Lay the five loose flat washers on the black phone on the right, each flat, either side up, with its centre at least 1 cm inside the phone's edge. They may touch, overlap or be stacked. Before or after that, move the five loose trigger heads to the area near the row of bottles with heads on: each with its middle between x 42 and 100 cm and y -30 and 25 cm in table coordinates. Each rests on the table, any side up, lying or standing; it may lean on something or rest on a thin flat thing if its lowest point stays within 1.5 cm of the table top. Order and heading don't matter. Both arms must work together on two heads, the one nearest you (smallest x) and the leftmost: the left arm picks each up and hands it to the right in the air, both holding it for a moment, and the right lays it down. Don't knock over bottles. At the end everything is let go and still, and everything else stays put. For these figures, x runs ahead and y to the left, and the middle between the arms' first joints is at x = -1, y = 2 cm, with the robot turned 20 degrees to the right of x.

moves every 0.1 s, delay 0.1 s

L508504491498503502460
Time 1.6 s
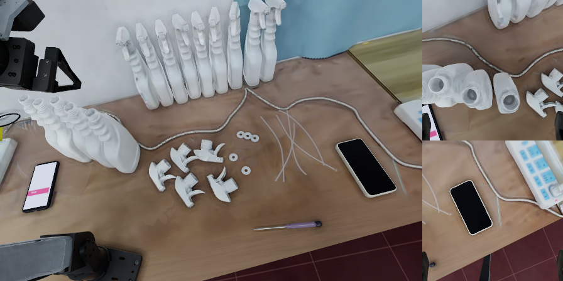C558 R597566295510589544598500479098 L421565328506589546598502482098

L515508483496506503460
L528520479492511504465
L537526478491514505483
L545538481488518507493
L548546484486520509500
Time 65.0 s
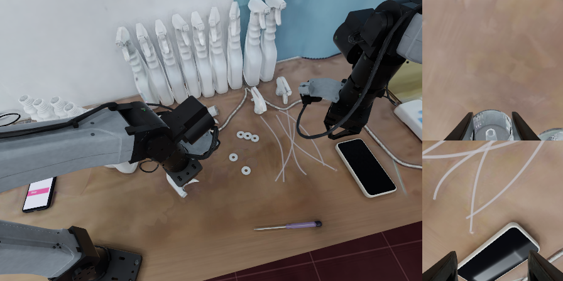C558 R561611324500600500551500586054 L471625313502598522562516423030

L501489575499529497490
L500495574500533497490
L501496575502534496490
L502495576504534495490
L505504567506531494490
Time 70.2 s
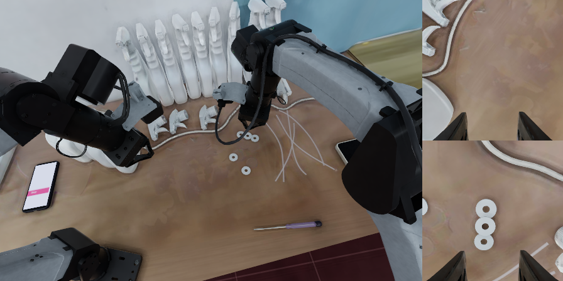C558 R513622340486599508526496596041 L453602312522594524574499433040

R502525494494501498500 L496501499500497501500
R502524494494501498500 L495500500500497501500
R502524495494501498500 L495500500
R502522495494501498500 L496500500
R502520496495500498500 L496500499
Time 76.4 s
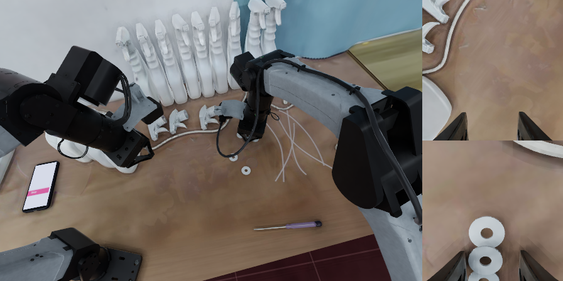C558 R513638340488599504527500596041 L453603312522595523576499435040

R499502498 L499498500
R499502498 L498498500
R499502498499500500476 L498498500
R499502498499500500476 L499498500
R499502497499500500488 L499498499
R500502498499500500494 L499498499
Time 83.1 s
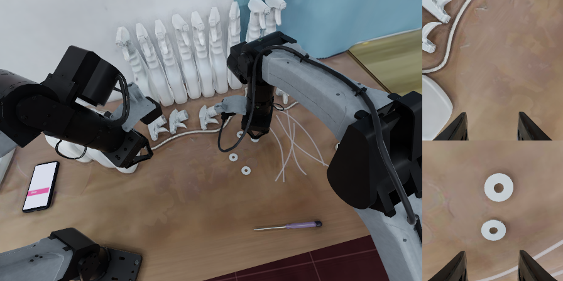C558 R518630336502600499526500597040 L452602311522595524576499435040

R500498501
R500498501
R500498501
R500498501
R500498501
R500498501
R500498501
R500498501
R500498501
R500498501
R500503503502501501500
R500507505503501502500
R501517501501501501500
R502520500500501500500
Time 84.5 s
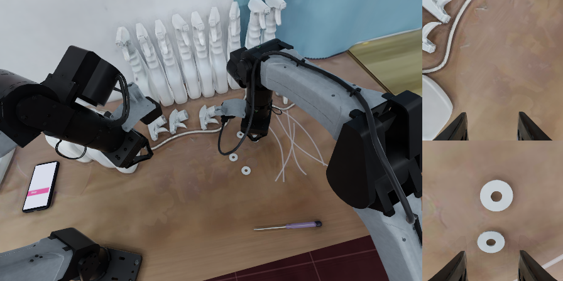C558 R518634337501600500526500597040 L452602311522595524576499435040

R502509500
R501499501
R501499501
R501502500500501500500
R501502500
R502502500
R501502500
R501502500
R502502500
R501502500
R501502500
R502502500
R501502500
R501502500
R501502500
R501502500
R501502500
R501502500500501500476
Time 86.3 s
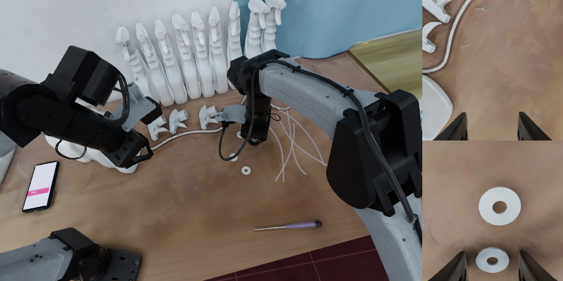C558 R518639337501600499526500597040 L452602311522595524576499435040

R502502500500501500476
R502502498499500500488
R502502498499500500494
R502502498499500500494
R502502498499500500494
R505478500501501501504
R506454502503501502500
R528449498503503502500
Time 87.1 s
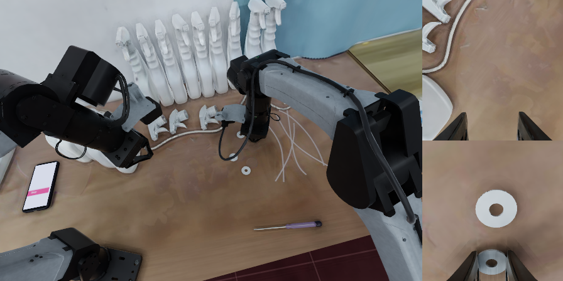C558 R518638336502600499526501597023 L452602311522595524576499435040

R547446498506505503500
R571454489506508503500
R582464484506509502500
R585472479505508502500
R584478477504507501500
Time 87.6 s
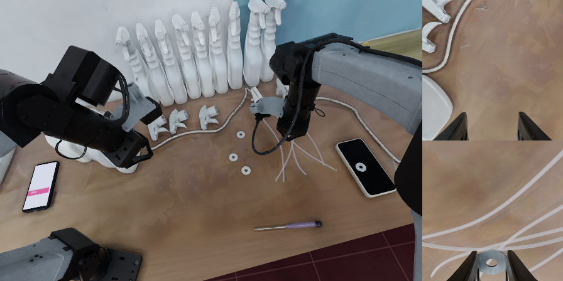C558 R543629330501600498538501592023 L452602311522595524576499435040

R584479477504506501500
R584479477505506500500
R575484480505505500500
R566489483505503500500
R543506488503500500500
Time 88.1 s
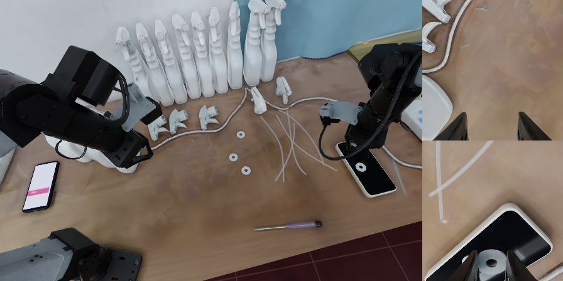C558 R578627320501600498553501585023 L452602311522595524576499435040

R526520492501498500500
R508515496500497500500
R499509498500497500500
R499503500
hold
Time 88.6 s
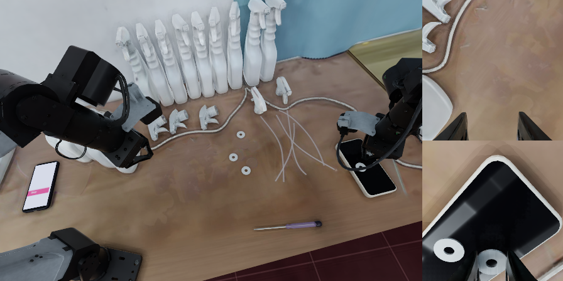C558 R586634317501600499554500584023 L452602311522595524576499435040

hold
hold
R499499501
hold
hold
hold
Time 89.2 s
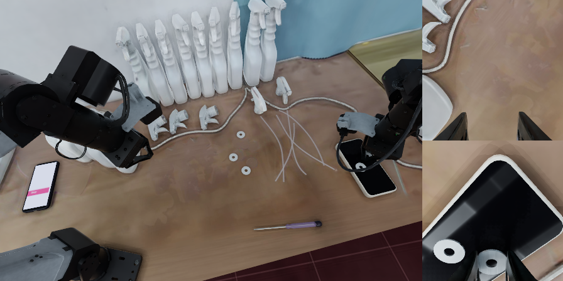C558 R586634317501600499553500585023 L452602311522595524576499435040

hold
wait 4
R500499501500500500518
R500499501500500500518
R500499501500500500511
R500498502
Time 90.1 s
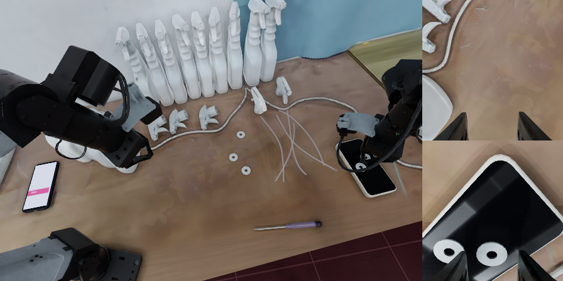C558 R586634317501600499553501585040 L452602311522595524576499435040

R500498502
R501498503
R498477506503500500500
R495457510506499499500
R476452510507498499500
R456452508509496500500
R436467500507495500500
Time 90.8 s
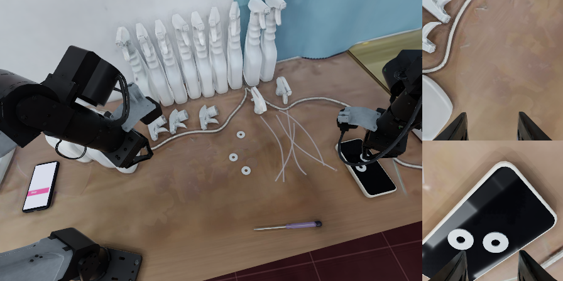C558 R582627317501600498550502587040 L452602311522595524576499435040

R428481494505495500500
R423490494502496501500
R423495494501497500500
R424495494501498501500
R424495496501499501500
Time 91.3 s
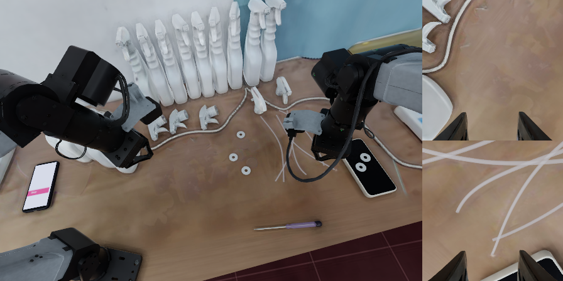C558 R551623315501600500536499593040 L452602311522595524576499435040

R424496495500499500500
R422496495501499501500
R429498496502499501500
R438499495501500501500
R453503500502501502500
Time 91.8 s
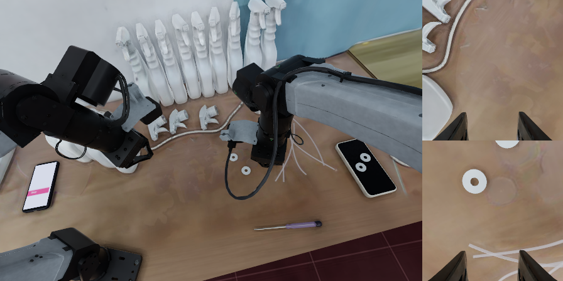C558 R519624312501600500526499597040 L452602311522595524576499435040

R463508504503502502500
R483509502501502501500
R497508502
R502505501500503500500
R503505498
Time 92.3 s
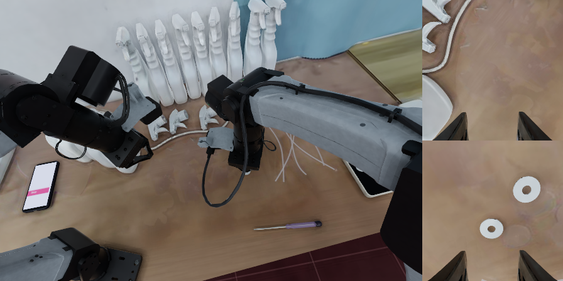C558 R509628312501600501525499597040 L452602311522595524576499435040

R502504498
R502504498
R502503498
R502503497
R502503498
R502503498
R502503498
R502503497
R502503497
R502503498
R501502499
R501502499
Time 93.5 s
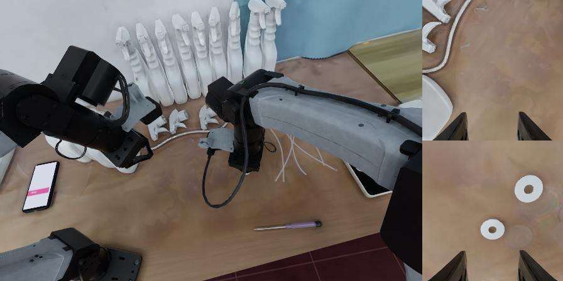C558 R509629311501600500526500597040 L452602311522595524576499435040

R501502499
R501502499
R501502499
R501502499
R501502499
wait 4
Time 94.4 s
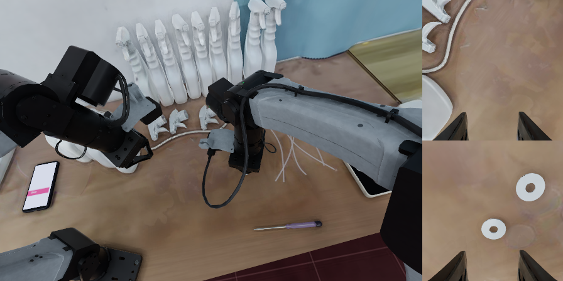C558 R509629311501600500527500596040 L452602311522595524576499435040

R500511501
R501523502
R502527501
R502526499
R501514500
R500504501500499501500
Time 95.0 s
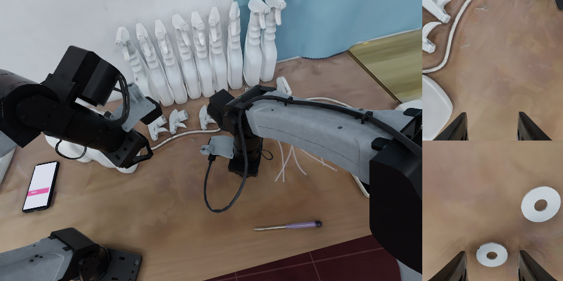C558 R509638312501600500527500596040 L452602311522595524576499435040

R500501501
R501502500500499500500
R501502500
R501502500
R501502500
R501502500
R501502500
R501502500
R501502500
R501502500
R501502500
R501502500
R501502500
R501502500
R501502500
R501502499499500500476
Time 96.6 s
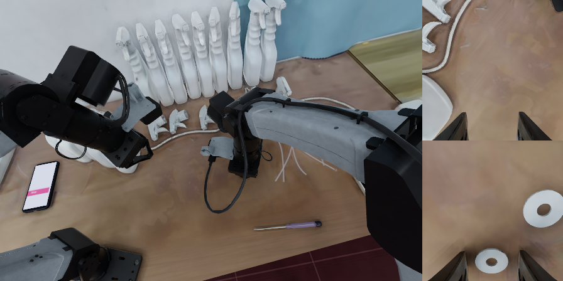C558 R509639312501600500527500596040 L452602311521595524576499435040

R501502499499500500476
R502500499499500500489
R502500499499500499494
R502500499499500499494
R502500499499500500494
R502477502501501501504
R502455505503502502500
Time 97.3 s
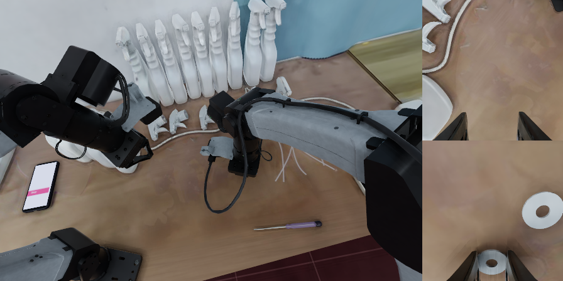C558 R509639312501600500526500597023 L452602311521595524576499435040

R524450503503511502500
R542447505505519503500
R565454504506528504500
R576466502506533504500
R580476499505535503500
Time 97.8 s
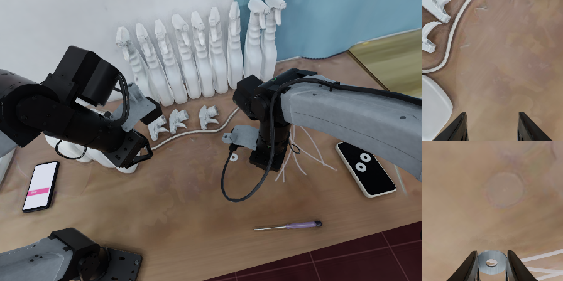C558 R526629311502600498544501590023 L452602311521595524576499435040

R579480498505535502500
R579480497505535502500
R579479497506535501500
R579480496505534501500
R579481494504534500500
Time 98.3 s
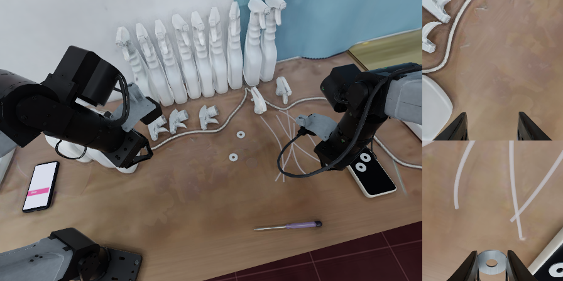C558 R561627308501600497581501559023 L452602311521595524576499435040

R571491496503530500500
R563501497502526500500
R541510499502517500500
R524518500502510500500
R506516498500503500500
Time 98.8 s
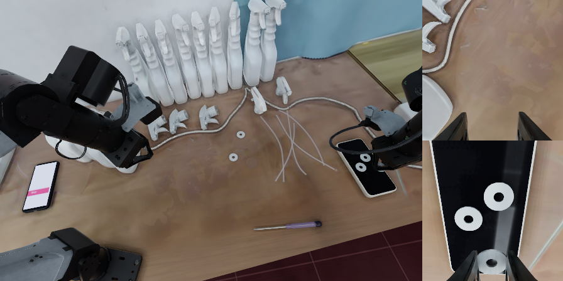C558 R588629307501600499596499526023 L452602311521595524576499435040

R498509498
R498500501
R498497503
R498496502
R499496502
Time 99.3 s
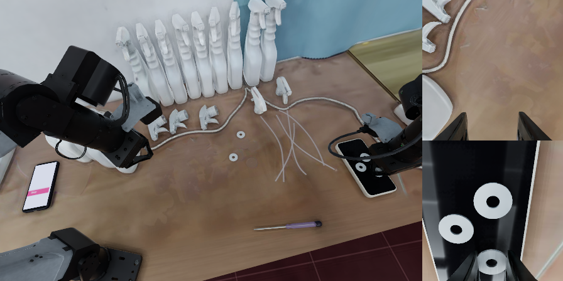C558 R589634306501600498597500525023 L452602311521595524576499435040

R499496502
R499496502
R499496502
R499495502
R499495502
R498495502
R498495502
R499495502
R499495502
R499495502501500500518
R499495502501500500518
R499495502501500500511
R498495502
R498495502
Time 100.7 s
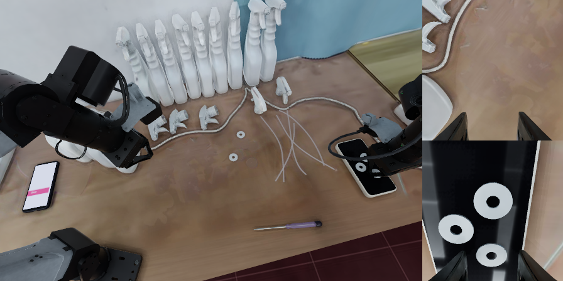C558 R589634306501600498597500525040 L452602311521595524576499435040

R499495502
R496475507503500500500
R492454511506500499500
R472453522507497500500
R451458533509494500500
R431470539510491501500
R422480542510491502500
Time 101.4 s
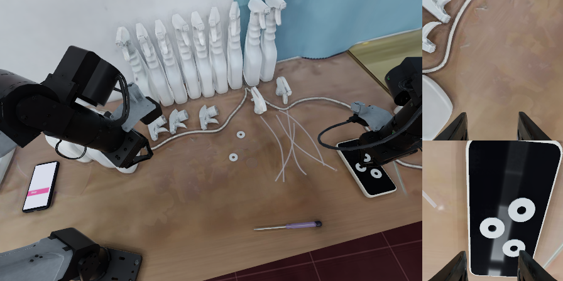C558 R579625311501600500595499532040 L452602311521595524576499435040

R419489537507492502500
R419493531504493502500
R418491532504493503500
R418489535505492504500
R416490534505492505500
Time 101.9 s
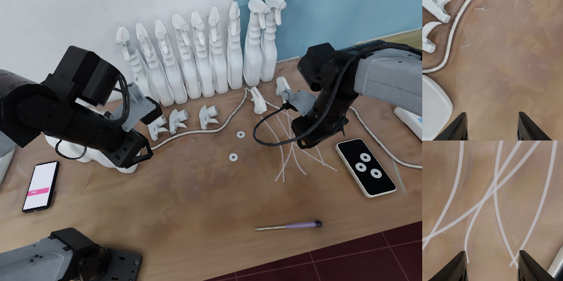C558 R545625325498600506587499549040 L452602311521595524576499435040

R415490532505491506500
R423491528504491506500
R431493525504491505500
R449497521504493504500
R462502517504495503500
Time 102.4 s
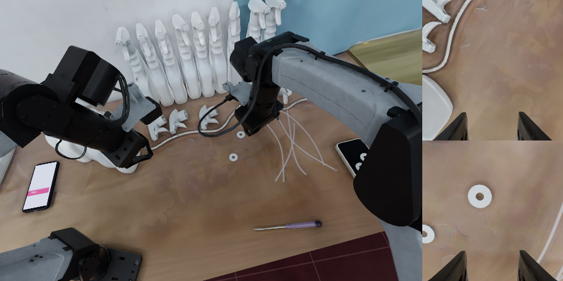C558 R514626337493599508578501562040 L452602311521595524576499435040

R483500511503499501500
R497495509504501501500
R501496506503502500500
R501501503501501499500
hold
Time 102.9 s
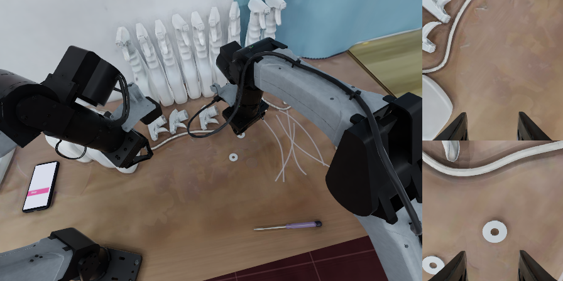C558 R508629340491599509576501564040 L452602311521595524576499435040

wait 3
R500498501
R500498501
R501497501
R501497501
R501498501
R500497501
R500497501
R500497501
R501497501
R500508504
R500518506
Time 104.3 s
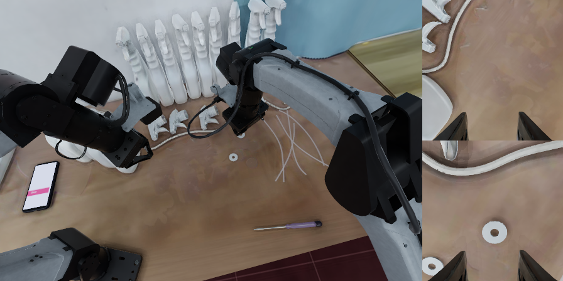C558 R508630340492599509576500564040 L452602311521595524576499435040

R499524504
R501527499
R500515499
R500504500501501500500
R500501501501501500500
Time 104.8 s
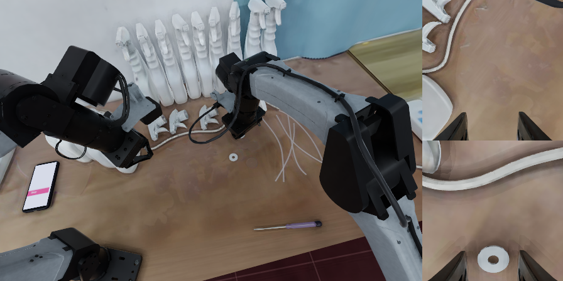C558 R507638342491599510577500564040 L452602311521595524576499435040

R502502499
R503500498
R502500498
R502500498
R502500498
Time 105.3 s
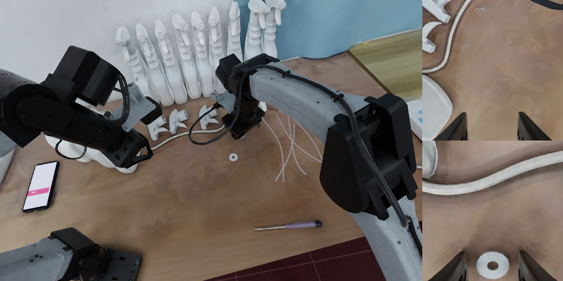C558 R507638342491599510577500564040 L452602311521595524576499435040

R502500498
R502500498
R502500498
R502500498
R502500498
R502500498
R502500498
R502500498
R502500498
R502500498499501499476
R502500498499501499476
R502500498499500499489
R502500498499500499494
R501500498499500499494
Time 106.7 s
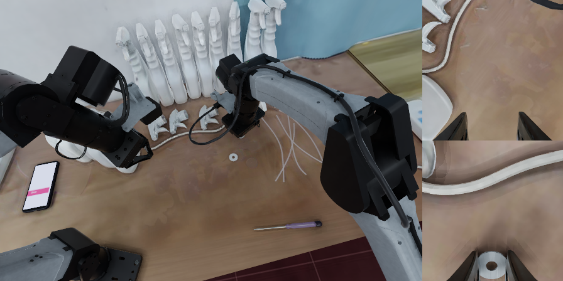C558 R507638342491599511577500564023 L452602311521595524576499435040

R501500498499500499494
R503477500501500500504
R505454501503501502500
R523448498504504502500
R537444500507507504500
R560449494507511503500
R571459493507512503500
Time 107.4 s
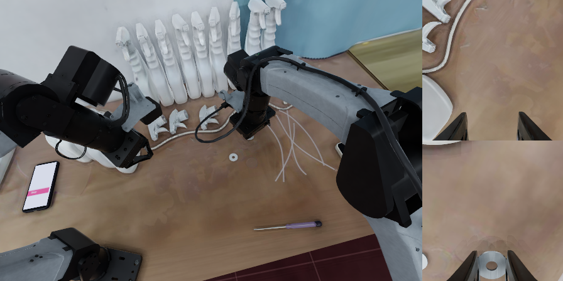C558 R515632337494600507580501561023 L452602311521595524576499435040

R575471487505513503500
R574478484504512502500
R573479484504512503500
R572478485505511503500
R571478486506511503500
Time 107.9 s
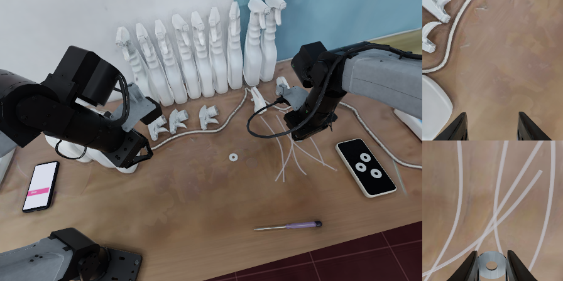C558 R548628330496599509591500542023 L452602311521595524576499435040

R570479486506510503500
R561486489506508503500
R554492491506506502500
R535507494503503501500
R521519496501500500500
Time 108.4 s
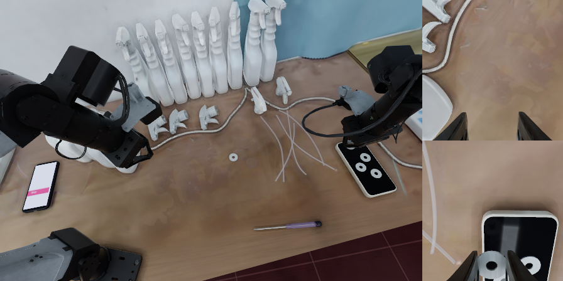C558 R577628323497599511597500524023 L452602311521595524576499435040

R506514500
R499509501
R499503502
R499500503
R499499503
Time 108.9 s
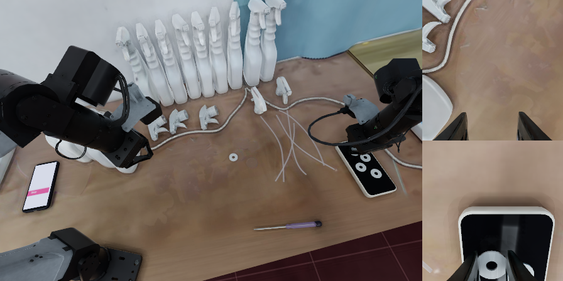C558 R579633321498599512597500524023 L452602311521595524576499435040

R499499504
R499499504
R499499504
R499499504
R499498504
R499498504
R499498504
R499498504
R499498504
R499498504
R499498504501499500518
R499497504501499500518
R500497504501500500511
R500496504
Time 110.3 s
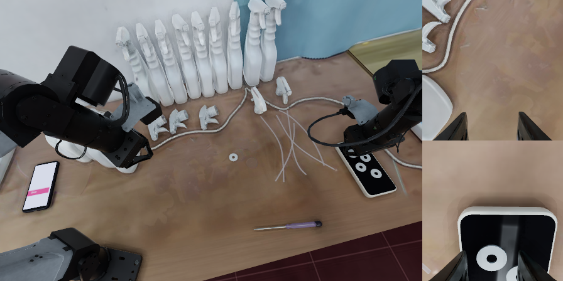C558 R579634321498599511597500525040 L452602311521595524576499435040

R500496504
R500496504
R497476507504500500500
R494455511506499500500
R477450511505497499500
R459452510505494497500
R438468506502491497500
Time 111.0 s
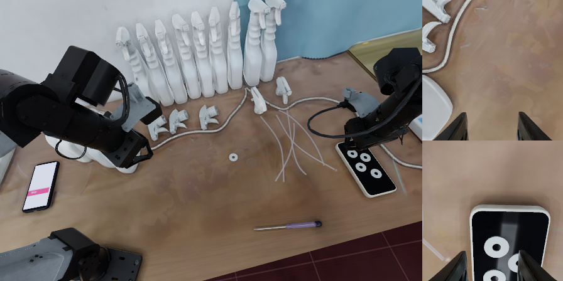C558 R576627322497599510596500528040 L452602311521595524576499435040

R429483504500491498500
R425490503499491498500
R424497502498492498500
R425499500497492497500
R425497501498493497500
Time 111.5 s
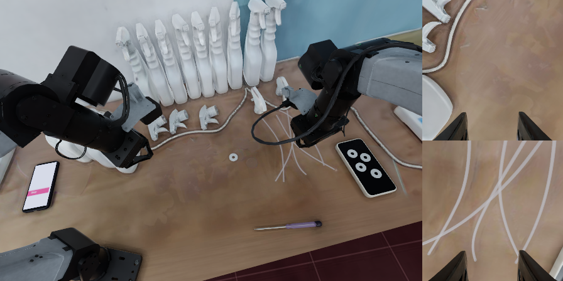C558 R543623323497600506588499547040 L452602311521595524576499435040

R425495502499493497500
R424496502499492497500
R431498501500493497500
R439500501500494498500
R455504501500496499500
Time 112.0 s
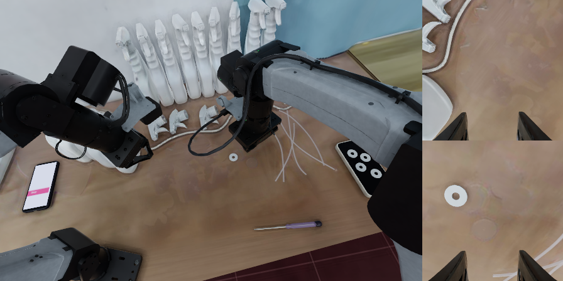C558 R511623322500600501579499561040 L452602311521595524576499435040

R466508502500498500500
R485507502
R497505502500501501500
R501504501
R503508498499501499500
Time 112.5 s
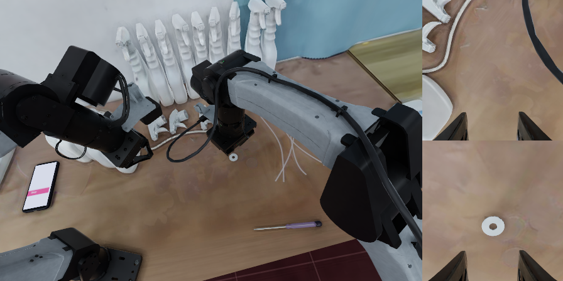C558 R501627322500600501576499565040 L452602311521595524576499435040

R503504496
R502501498
R502501498
R502500498
R502500498
R502501498
R502500498
R502501498
R502500498
R502500498
R502500499
R502501498
R502500498
R503511499
R503522500
R504527499
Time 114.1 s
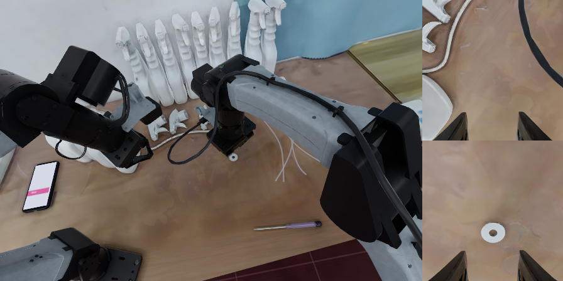C558 R500630323500600501576499565040 L452602311521595524576499435040

R504527497498501498500
R503518497
R503509497499501499500
R503507497
R503508496498501499500
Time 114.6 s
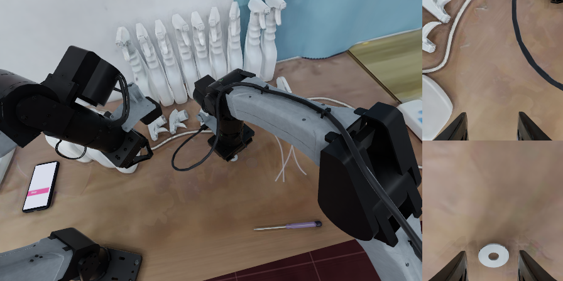C558 R500637323500600501576499565040 L452602311521595524576499435040

R503504496
R502502498
R502501498
R502501498
R502501498
R502501498
R502502498
R502502498
R502502498
R502501498
R502501498
R502501498
R502501498
R501499499500501500500
R501497500
R502500498
R502504498499501499500
R503504498
R503503498
R502503498
R502503498
R503503498
R502503498
R502503498
R502503498
R502503498
R502503498
R502503498
R502503498
R502502498
R502502498
R502502498
R502502498
R502502498
R502502498
R502502498
R502502498
R502502498
R502502498
R502502498499500499477
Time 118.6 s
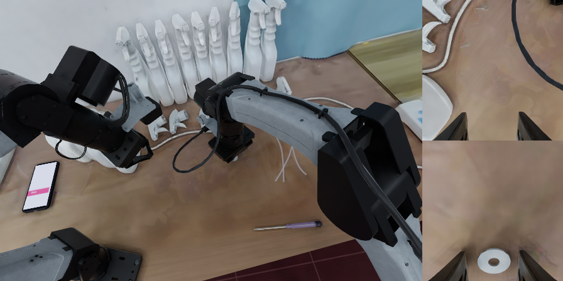C558 R501639323501600500577499564040 L452602311521595524576499435040

R502502498499500499477
R502502499499500499488
R501502499499500499494
R501501499500500500494
R501501500500500500494
R503478501501501501504
R504454504503501502500
